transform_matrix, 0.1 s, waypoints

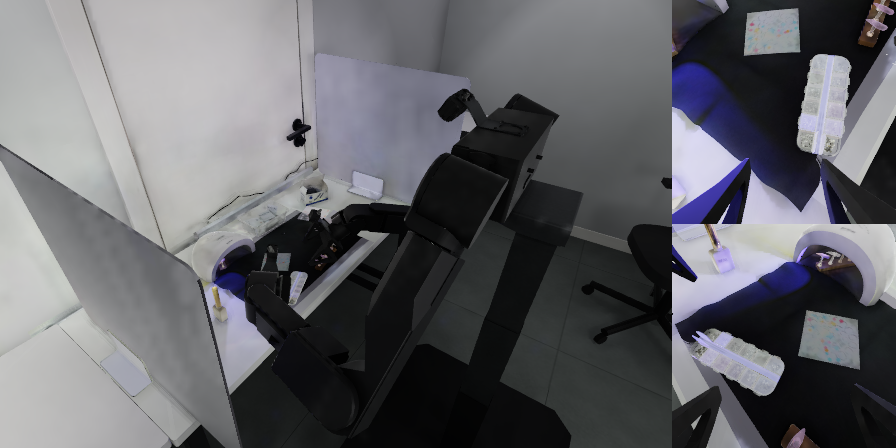R 432 70 83, 54 60 -59, 76 -65 3, 99. L 413 247 71, 43 -50 -76, -81 -57 -8, 53. Camera -128 712 760, 48 -67 -56, -81 -58 0
right matrix: 0.364 0.759 0.539 0.432 0.462 -0.650 0.603 0.070 0.808 0.030 -0.588 0.083; gripper: 0.099
left matrix: 0.395 -0.814 0.426 0.413 -0.651 -0.575 -0.496 0.247 0.648 -0.082 -0.757 0.071; gripper: 0.053

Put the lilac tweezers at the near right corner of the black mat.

right matrix: 0.416 0.700 0.581 0.431 0.427 -0.714 0.555 0.043 0.803 0.017 -0.596 0.083; gripper: 0.100
left matrix: 0.404 -0.784 0.471 0.412 -0.616 -0.614 -0.493 0.256 0.676 -0.091 -0.731 0.072; gripper: 0.054
